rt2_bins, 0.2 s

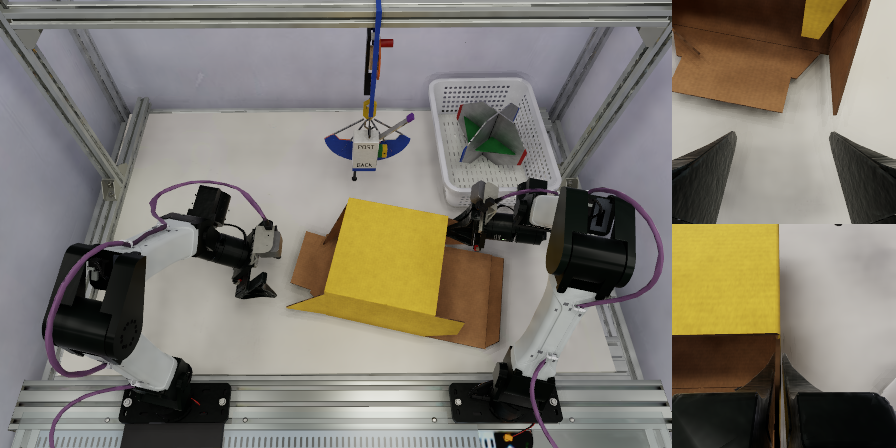R 348 -222 70, 24 96 -17, 97 -24 -1, 3. L 245 133 68, -2 -83 -56, -100 2 1, 83. Camera -167 1 954, 51 1 -86, 0 -100 -1

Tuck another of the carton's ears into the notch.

0 128 128 128 128 128 128 255 123 130 128 128 128 129 1
